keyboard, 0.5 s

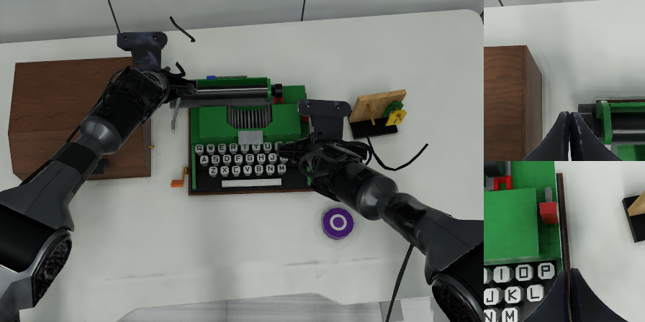R 131 851 370, 2 83 55, 100 1 -4, 0. L -147 823 474, -1 83 55, 100 -1 2, 0. Camera 946, 0 93 37, 100 0 0

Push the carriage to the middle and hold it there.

R> a8 f14 w23 i4 q3 l1 L> d19 f28 s1 k1 q1
